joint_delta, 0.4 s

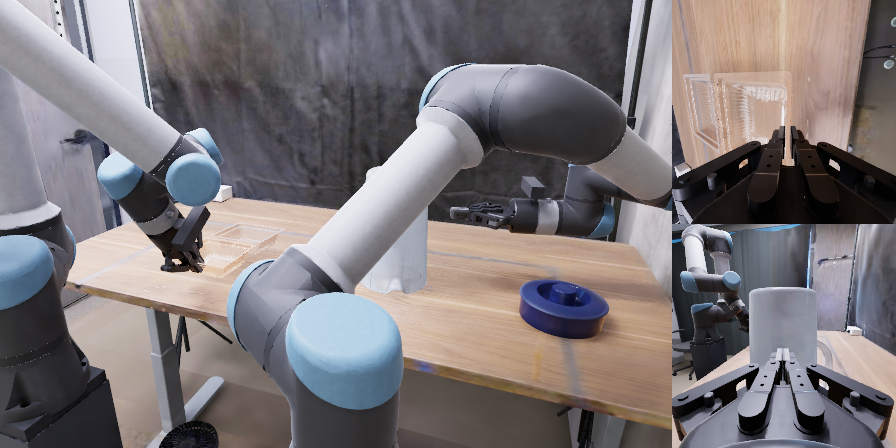R joints -215 -36 59 -23 -46 180, 608 -306 172, -18 98 0, 98 18 0, 1. L joints -229 -92 137 21 -294 -132, 352 210 77, 56 -1 -83, -83 1 -56, 7. Camera -367 -376 486, 88 33 -34, 35 -94 0

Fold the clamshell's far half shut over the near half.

R500500500500500500499 L599397367656632749493
